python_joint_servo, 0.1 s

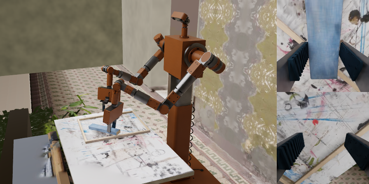R joints 144 -106 -98 -63 1 109 -30, 535 -70 75, 12 12 -99, 73 -68 0, 65. L joints -126 -100 118 -80 -12 106 13, 577 171 59, 11 -12 -99, -73 -68 0, 47. Camera 948 1674 864, -32 -88 -34, -94 34 0
right.servo_j([2.505, -1.854, -1.702, -1.093, 0.020, 1.904, -0.516])
right.gripper.move(0.065)
left.servo_j([-2.198, -1.753, 2.064, -1.388, -0.213, 1.857, 0.224])
left.gripper.move(0.047)

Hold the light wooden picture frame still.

right.servo_j([2.488, -1.856, -1.690, -1.112, -0.012, 1.900, -0.437])
left.servo_j([-2.196, -1.758, 2.041, -1.387, -0.178, 1.857, 0.153])
left.gripper.move(0.004)
